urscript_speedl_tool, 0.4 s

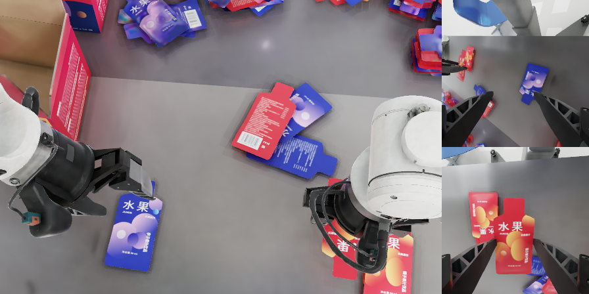R 175 710 194, -1 100 0, -99 -1 15, 64. L -127 660 209, 47 88 -7, -88 46 -12, 76. Camera 787, 0 92 39, 100 0 0

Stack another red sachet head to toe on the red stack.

speedl(in_tool([0.042, -0.152, 0.072, 0.01, 0.01, 0.00]), a=5) # right
rq_move(70) # right
speedl(in_tool([0.001, 0.000, 0.000, 0.00, 0.00, 0.00]), a=5) # left
rq_move(16) # left
